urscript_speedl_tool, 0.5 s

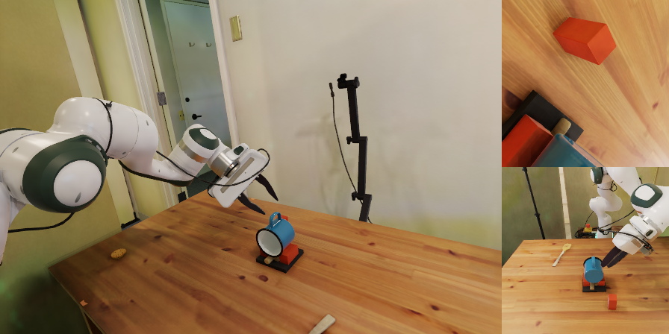R 6 359 758, 63 70 -32, 77 -61 20, 51. Camera 506, -4 29 96, 99 13 0

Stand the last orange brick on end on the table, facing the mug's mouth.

speedl(in_tool([0.057, 0.000, 0.015, 0.78, 0.45, 1.06]), a=5)
rq_move(93)
